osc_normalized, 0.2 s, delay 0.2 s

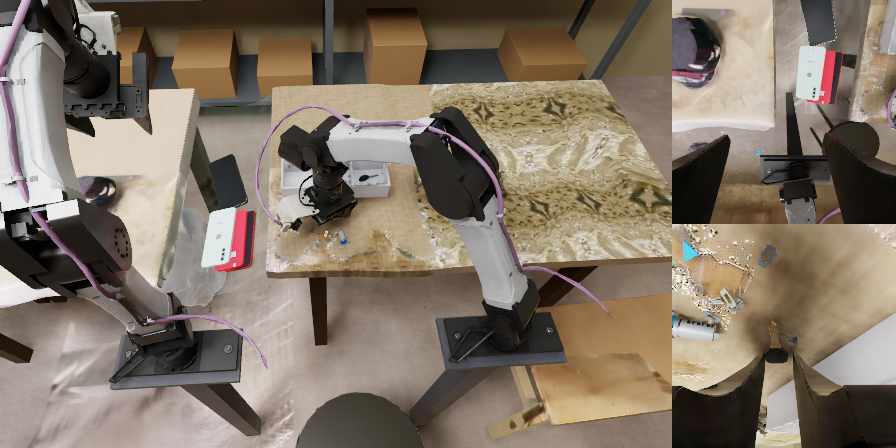R 298 -16 12, 2 -1 -100, 86 51 1, 25. L 278 349 304, 47 2 -88, 2 -100 -1, 87. Camera -240 40 777, 55 -4 -83, -6 -100 1

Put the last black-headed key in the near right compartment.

[0.002, 0.001, 0.000, 0.006, 0.003, 0.000, 0.68, 0.000, 0.000, 0.000, 0.000, 0.000, 0.000, -1.00]
